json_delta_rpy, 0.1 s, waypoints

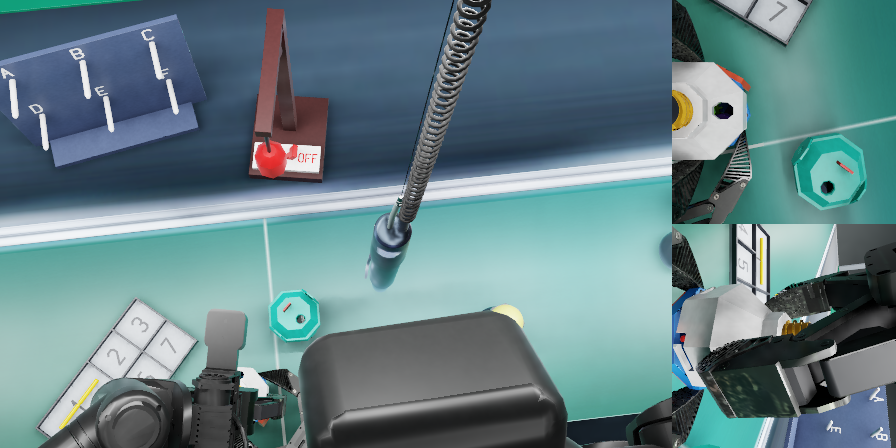R 166 187 47, 62 74 -26, 77 -64 0, 79. L 160 181 78, 17 -3 -98, -19 -98 0, 80. Camera 69 50 1217, 29 -3 -96, -11 -99 0

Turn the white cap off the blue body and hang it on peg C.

{"right": {"position": {"x": -0.8, "y": 0.3, "z": 0.6}, "rotation": {"roll": -0.1, "pitch": 0.0, "yaw": 0.0}, "grip": 0.70}, "left": {"position": {"x": -0.5, "y": -0.2, "z": 10.4}, "rotation": {"roll": -0.1, "pitch": 0.0, "yaw": 0.1}, "grip": 0.70}}
